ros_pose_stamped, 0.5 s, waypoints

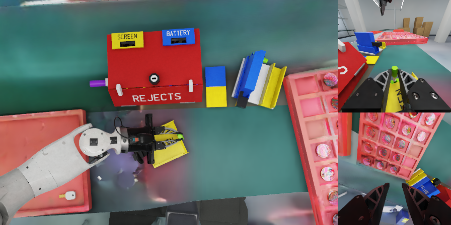R 444 -470 248, 15 9 -98, -50 87 0, 32. L 302 15 58, 5 -94 -34, -100 -5 0, 13. Camera 301 -1 868, 9 5 -99, 0 -100 -5
right_pose: {position: {x: 0.4443, y: -0.4701, z: 0.2477}, orientation: {x: -0.256, y: 0.963, z: 0.024, w: 0.085}}
right_gripper: {position: 0.0320}
left_pose: {position: {x: 0.3017, y: 0.0151, z: 0.0578}, orientation: {x: 0.591, y: -0.565, z: 0.418, w: 0.397}}
left_gripper: {position: 0.0126}

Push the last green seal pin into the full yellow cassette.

right_pose: {position: {x: 0.4442, y: -0.4703, z: 0.2475}, orientation: {x: -0.256, y: 0.963, z: 0.024, w: 0.085}}
right_gripper: {position: 0.0325}
left_pose: {position: {x: 0.3005, y: 0.0147, z: 0.0502}, orientation: {x: 0.591, y: -0.565, z: 0.417, w: 0.396}}
left_gripper: {position: 0.0000}
